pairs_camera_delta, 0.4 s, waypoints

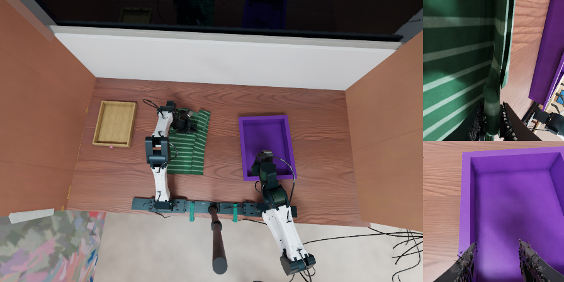R 240 86 976, 2 -56 83, 100 2 -1, 37. L -98 -57 1156, 75 32 58, 65 -17 -74, 11. Camera 1164, 0 -26 -97

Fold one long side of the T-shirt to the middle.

R: position x=+0 y=+0 z=+0 grip=+1 | L: position x=-10 y=-10 z=+3 rotation rx=+3.3 ry=+2.7 rz=-0.5 grip=-11
